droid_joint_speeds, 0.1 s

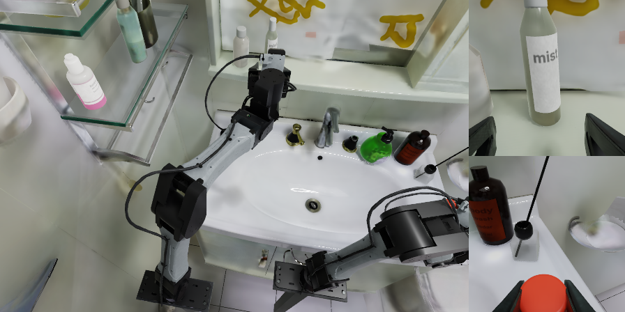R joints -73 109 47 43 -51 -15, 162 -630 122, 82 -53 -21, -55 -84 -1, 27. L joints -27 109 101 7 -30 0, 497 -108 389, 99 -16 -3, -16 -99 -1, 64. Camera -144 29 881, 57 -3 -82, -7 -100 -1

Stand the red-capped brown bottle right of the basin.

[0.00, -0.01, 0.00, 0.00, -0.01, 0.00, 0.87, 0.00, 0.00, 0.00, 0.00, 0.00, 0.00, 0.35]
